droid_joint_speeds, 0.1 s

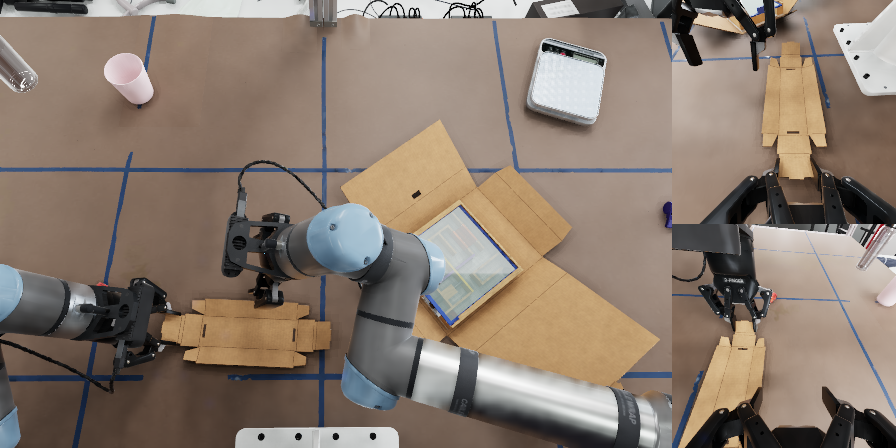R joints 21 -45 78 -49 102 -5, 382 109 67, 12 49 -86, 99 -6 10, 88. L joints -23 -94 -99 -146 -111 12, 282 258 20, -3 -42 -91, -100 6 0, 47. Camera 189 -20 792, 35 -1 -94, -1 -100 1

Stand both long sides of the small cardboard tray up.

[0.00, 0.00, 0.00, 0.00, 0.00, 0.00, 0.00, -0.25, -0.07, 0.17, -0.06, -0.23, 0.10, 0.92]
